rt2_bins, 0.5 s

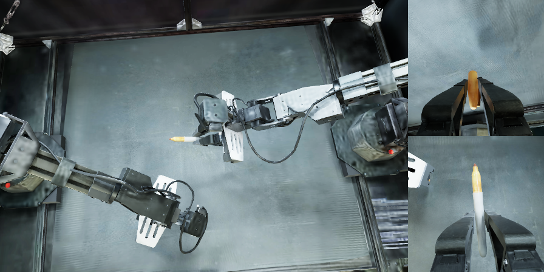R -1 6 176, 0 79 -61, 100 1 1, 10. L -134 141 68, 14 27 -95, -92 38 -2, 12. Camera -235 3 863, 33 -2 -94, -9 -100 -1

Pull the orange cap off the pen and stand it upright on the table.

0 128 128 128 128 128 128 255 126 131 121 133 127 125 255
